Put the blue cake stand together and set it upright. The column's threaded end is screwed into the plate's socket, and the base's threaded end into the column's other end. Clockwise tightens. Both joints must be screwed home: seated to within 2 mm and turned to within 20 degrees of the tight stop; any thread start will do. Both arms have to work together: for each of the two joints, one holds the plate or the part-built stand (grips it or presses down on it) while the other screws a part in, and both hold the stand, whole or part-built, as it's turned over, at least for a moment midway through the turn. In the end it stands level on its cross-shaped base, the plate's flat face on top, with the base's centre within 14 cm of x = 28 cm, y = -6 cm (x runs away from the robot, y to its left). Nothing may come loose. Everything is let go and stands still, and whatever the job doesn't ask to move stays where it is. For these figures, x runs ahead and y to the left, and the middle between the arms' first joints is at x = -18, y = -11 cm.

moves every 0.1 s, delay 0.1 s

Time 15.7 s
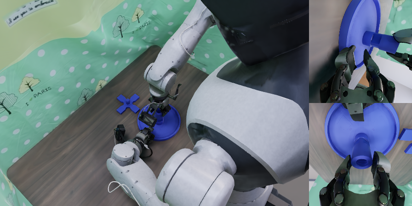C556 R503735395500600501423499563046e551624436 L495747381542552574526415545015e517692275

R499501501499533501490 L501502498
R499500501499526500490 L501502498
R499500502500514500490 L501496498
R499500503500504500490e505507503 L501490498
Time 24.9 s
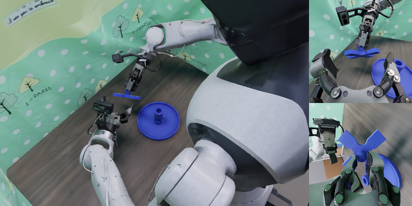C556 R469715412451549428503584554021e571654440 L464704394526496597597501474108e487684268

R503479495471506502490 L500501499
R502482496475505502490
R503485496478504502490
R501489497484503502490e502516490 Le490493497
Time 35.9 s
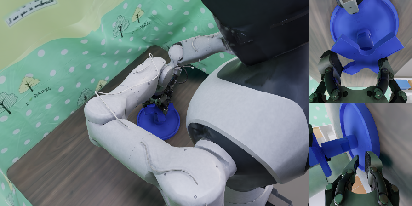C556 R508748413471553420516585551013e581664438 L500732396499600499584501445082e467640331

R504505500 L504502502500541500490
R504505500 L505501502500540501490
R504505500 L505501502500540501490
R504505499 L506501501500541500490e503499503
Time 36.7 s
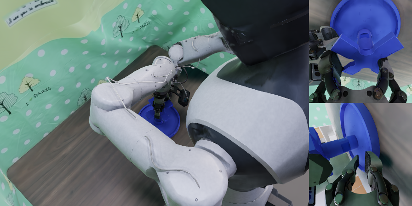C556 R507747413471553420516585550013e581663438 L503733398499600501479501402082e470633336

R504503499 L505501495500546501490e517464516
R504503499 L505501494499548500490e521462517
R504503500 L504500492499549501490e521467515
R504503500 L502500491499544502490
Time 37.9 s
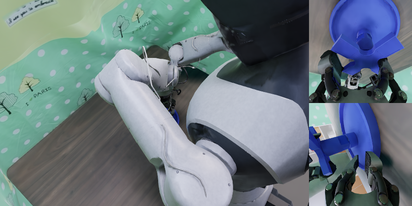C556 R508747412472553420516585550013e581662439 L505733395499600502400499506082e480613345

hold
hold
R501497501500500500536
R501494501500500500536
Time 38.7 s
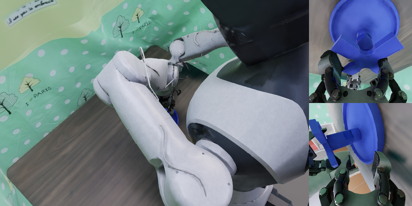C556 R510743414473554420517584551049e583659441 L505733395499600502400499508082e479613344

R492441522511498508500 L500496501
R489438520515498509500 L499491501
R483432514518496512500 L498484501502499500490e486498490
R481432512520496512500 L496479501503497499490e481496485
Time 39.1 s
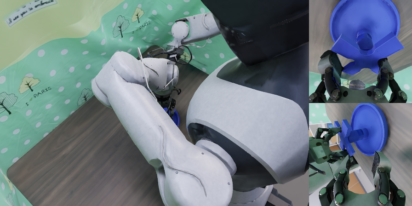C556 R508721423470565430509575566049e594645447 L505731395500600502400499507082e477613343

R479431509521495513500e519477504 L493478501506493495490
R479432509521495513500e515482502 L489478501509490493490
R480432508520495513500 L482481500512485491490
R481432508521495513500 L481484499514483489490
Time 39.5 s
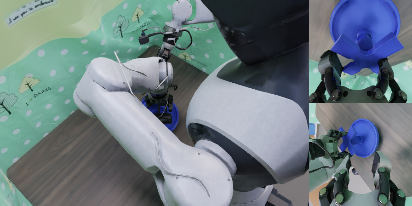C556 R501699427464577448496555584049e601637449 L503724395505599510400505499082e469610336

R479437505520495512500 L480486498515482488490
R477443501518495511500 L481487497515482487490
R471461489514496508500 L480487497515482487490
R466475479510497506500 L480488497515482488490
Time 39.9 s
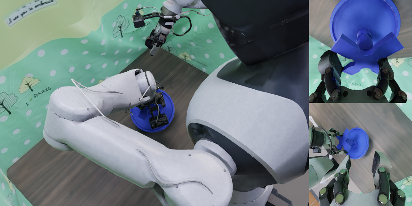C556 R492675431453583470485526595049e599629450 L495717395517591537407527475082e454613315

R466492470505497503500 L480488497515482488490
R467502468502498501500 L480488496515482488490
R475506474e471509497 L478487496515482488490
R483505481e480510497 L479488496515482488490
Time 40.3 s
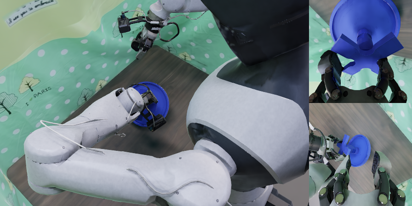C556 R479672422451584476483518597049e588627450 L487712395520577560422550461082e447620295

R492501489 L478488496515482488490
R497498495 L479489496515482488490
R499496498 L478489496515482489490e505525462
R499497498 L479489495515482489490e506524465
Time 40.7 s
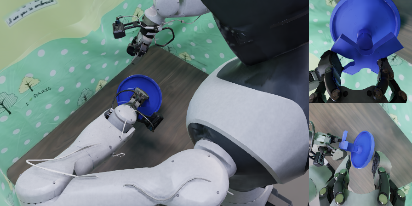C556 R476674418451584475482518597049e584630449 L479706394513558580445572458082e447628280

R499497498 L479489495515482488490
R499497498 L479489494514483488490
R500497498 L479489494514483489490
R500498499 L479489495515483490490
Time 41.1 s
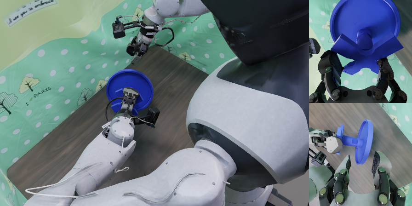C556 R476674418451584475482518597049e583630449 L472701393501540592467587463082e449635271

L482491495513485491490
L484493495510487492490
L488494497507491495490
L492496498505495498490
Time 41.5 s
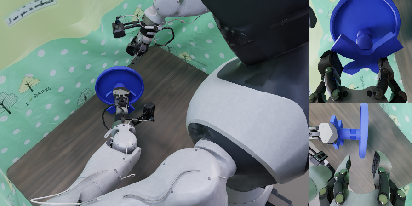C556 R476673418451583475482518597049e583630449 L464697392483522596491597476082e451641267

L496497499503498500490
L498498500
L500497500
L499497500
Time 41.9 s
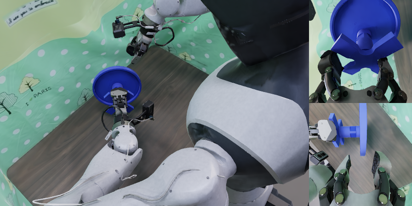C556 R476673418451583475482518597049e583630449 L463697391479520596494597478082e451642267

L499498500
L499498500
hold
hold
hold
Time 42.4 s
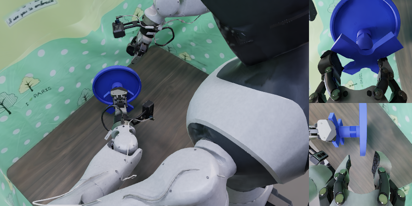C556 R476673418451583475482518597049e583630449 L463696392480519596493598479082e451642267

hold
hold
R498505499
R495511498499500500500
R491521496
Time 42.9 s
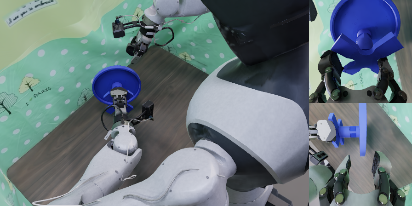C556 R475674418451583475482518597049e583630449 L462696391480519596493597479082e452642267

R488528494499500500500
R488527492
R490524493
R493516495
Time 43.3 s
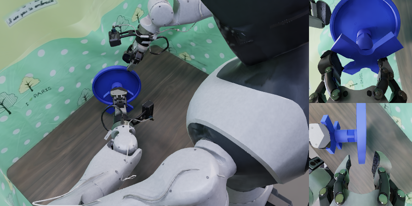C556 R471682416450583474482519596049e580633448 L462696391480519596492597479082e452642267

R495511496
R497506498
R499503499
hold
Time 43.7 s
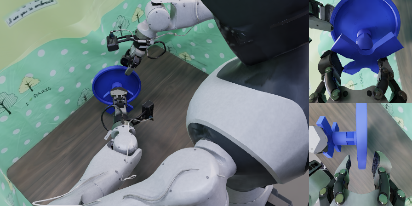C556 R469686415450583474482520596049e577635448 L462696391480519596492597479082e452642267

hold
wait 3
R500501500499500500460
R500501500499500500460
R500500500500500500463
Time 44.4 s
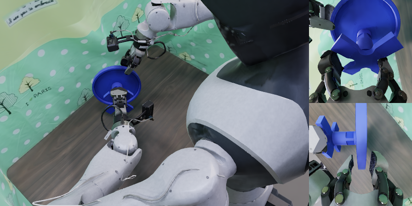C556 R469687415451583473481520596029e577635447 L462696391480519596492597479082e452642267

R500500500500500500481
R500500500500500500481
R500500500500500500481
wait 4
R500499497504500500490 L500502499504500501490
R501499495507500501490 L501505498507500501490
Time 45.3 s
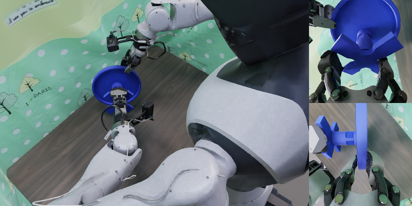C556 R469686415450583474482519596020e577635447 L462696391480518596492598480082e452643267

R503501492512499502490 L502510497512500502490
R503502490516499503490 L502513497516500503490
R504504489518500503490 L502516498516500503490
R504504489517500502490 L503517499516500502490
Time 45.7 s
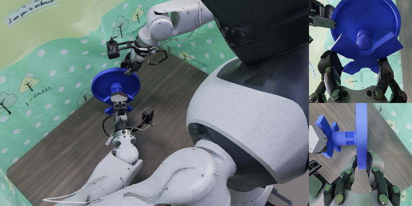C556 R469686411447584489481500598020e576633447 L462699390479498598488599499082e454650269

R504504491514499501490 L502513500513500502490
R503503493510499501490 L502510500510500501490
R501502497505500501490 L501505500505500501490e509515501
L501502501e506508497
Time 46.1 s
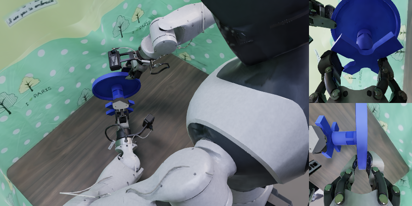C556 R470687408445583504481483597020e572630447 L463704390480481596485598516082e458659274

hold
hold
hold
hold
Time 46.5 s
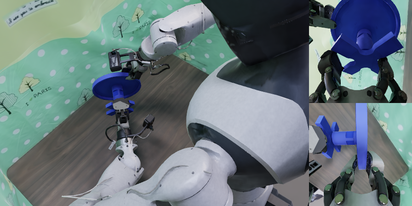C556 R470687408445583505481482597020e572630446 L463704390480481596485598516082e459661273

L500500500500500500529
L500500500500500500529
L500500500500500499524
L500501500500500499506
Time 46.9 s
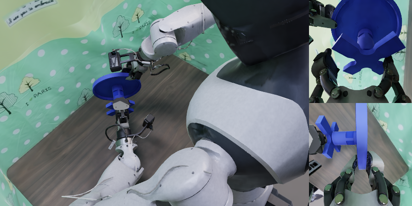C556 R470687408445583505481482597020e572630446 L463704390480481596485597517107e459661273

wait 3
L501501499
L501501497
L502503490
L503503484
L505501475
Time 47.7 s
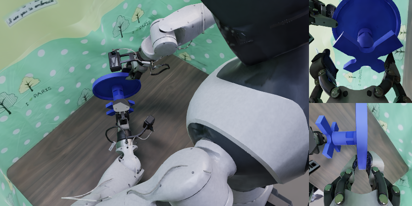C556 R470687408445583505481482597020e572630446 L463704389480480596485597517109e459661273

L506498468e507496468
R500502499503499501490 L506492462e507491461
R500504498505497503490 L504485460
R501509494510494506490 L504481464
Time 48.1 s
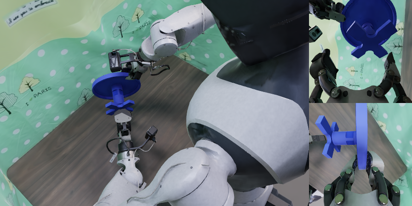C556 R470687408443582506481479596020e572630446 L466702375480481596485598517109e461658260

R502513494514493509490 L504480468
R504519491518490510490 L504486477
R504522490520489512490 L502490484
R505524488521488512490 L501495493e506497488
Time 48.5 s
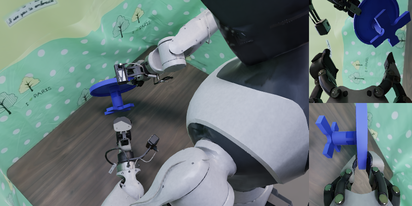C556 R469691407430569517476454586020e571631446 L467695364480481596485598516109e462651250

R506525487521488511490 L500498497e506501492
R505525487521488511490e490518494
R505524487521488512490e491524493
R506527489520489512490
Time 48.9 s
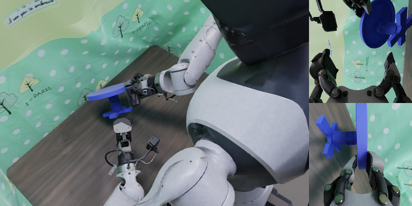C556 R469698402415547523476425562020e567636444 L467695363480481596486598517109e464651248

R506527490521489511490
R504526490522489511490e494531489
R503525489522489512490e503539489
R506529492520491511490
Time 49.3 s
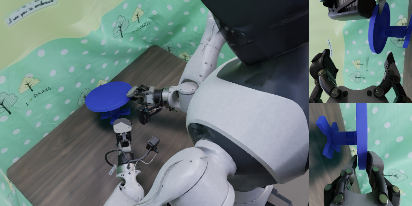C556 R470705397404521518485406532020e563645440 L467695363480481596486598517109e464651247

R505529493520491511490 Le504503496
R503528492517492509490e508534487 Le505503495
R503530494513494507490e514535487
R504530500507497504490
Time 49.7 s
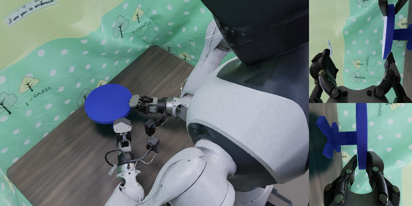C556 R471714393400501508499400505020e564658435 L467695363479481596486598517109e465651247

R503530502504499501490
R501523499
R501519498e512519491
R501513499e516517494
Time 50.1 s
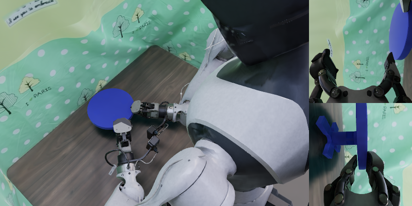C556 R472724393400498506502400499020e566666431 L467695363479481596486598517109e465651246

R502511503
R501507503
R501504501 Le505503496
R501503500e509506499 Le505503496
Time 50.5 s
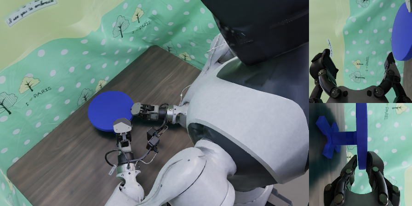C556 R472727393400498506502400500020e570670429 L467695363480481596486598517109e465651246

R501503500e509506499
R502503502
R502503503
R501503502
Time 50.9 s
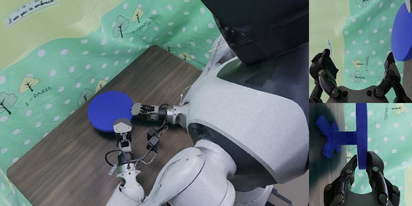C556 R472727393400498506502400500020e572671429 L467695363479481596486598516109e466652245

R501502502
R501502501
R501502501
hold
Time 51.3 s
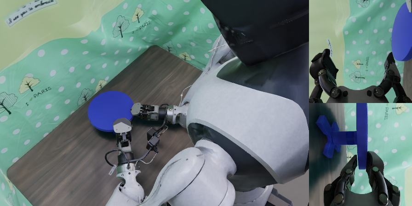C556 R472727393400498506502400500020e572671429 L467695363479481596486598517109e466652245

hold
R501501500500500500533
R500501500500500500533
R500499500500500500527
R499498499500500500508
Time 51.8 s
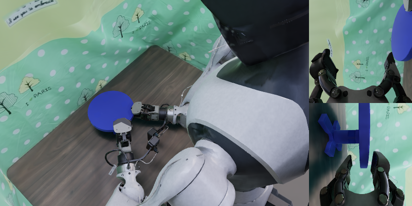C556 R472728394400499507501400499044e572672429 L467695363479481596486598517109e466652245

R499498499
R499498499
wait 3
R503500499
R506500499
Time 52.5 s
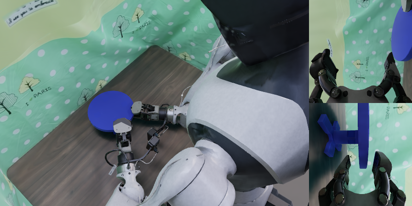C556 R472728393400499507501400499051e572671429 L467695363479481596486598517109e466652245

R514501500
R521502499e523506503
R524503499e527507503
R524503501
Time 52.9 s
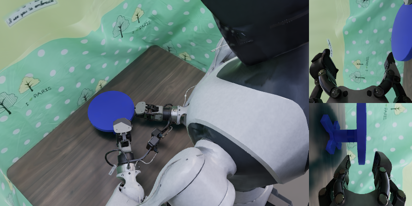C556 R477727392400498506502400499051e577672430 L467695363479481596486598517109e466652245

R518503501
R513502500
R507502500
R503502500e508503499
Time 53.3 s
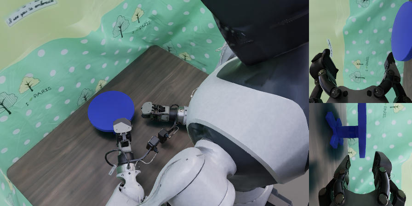C556 R483727392400499507501400499051e582673431 L467695363479481596486598517109e466652245

Re506503499
R502501502
R502501501
hold
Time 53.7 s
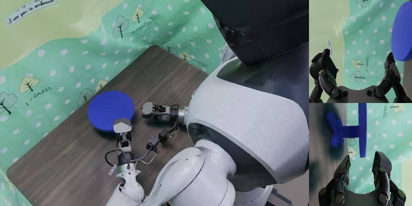C556 R484727392400499507501400499051e584674431 L467695363479481596486598517109e466652245

hold
hold
hold
hold
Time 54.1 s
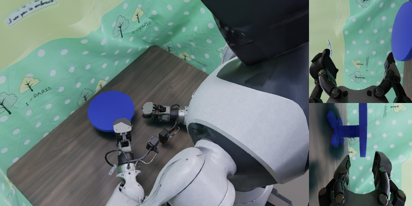C556 R484728392400499507501400499051e584674431 L467695363479481596486598517109e466652245

hold
hold
hold
hold
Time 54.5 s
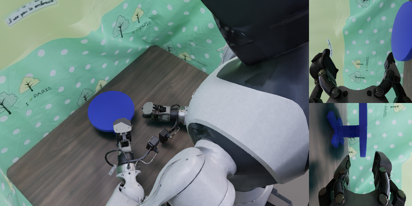C556 R484728392400499507501400499051e584674431 L467695363479481596486598517109e466652245

hold
hold
hold
hold
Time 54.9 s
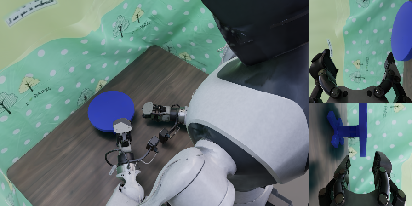C556 R484728392400499507501400499051e584674431 L467695363479481596486598517109e466652245

done
